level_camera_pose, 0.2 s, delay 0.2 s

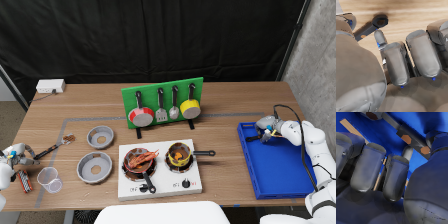R 450 997 717, 19 98 3, 2 3 -100, 25, tips -62 -146 232, -58 -178 232, -30 -144 134, -9 -147 130, 10 -154 122. L -574 962 569, 15 98 14, -69 1 72, 32, tips -62 147 224, -61 188 225, -30 153 127, -9 155 123, 10 161 115. Camera 1013, 0 75 66, 100 0 0
R613749429519598503502503400025t500500500i500500500m500500500r500500500l500500500 L356740392515598514431501572032t500500500i500500500m500500500r500500500l500500500

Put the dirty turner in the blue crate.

R613749429519598503502503400027t500499500 L356747405514598514431499573034t500501500i500499500
